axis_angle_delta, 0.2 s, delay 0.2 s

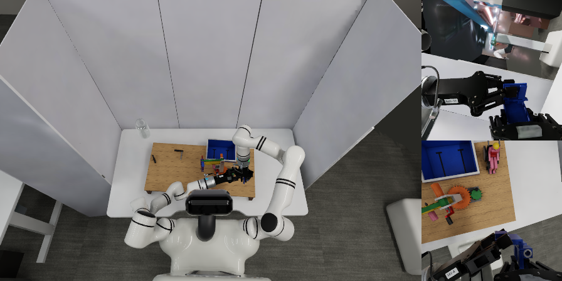R 270 -179 332, -24 -13 -96, -22 -96 18, 15. L 312 -161 307, 28 -96 6, -23 -13 -96, 42. Camera -162 13 1510, 48 -2 -87, -1 -100 2

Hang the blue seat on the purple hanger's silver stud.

right position: 1.0 0.4 4.1; rotation: -0.87 -0.41 0.26 0.1; gripper: 1.4
left position: -0.1 -0.1 0.2; rotation: -0.88 -0.07 -0.47 0.3; gripper: 0.0
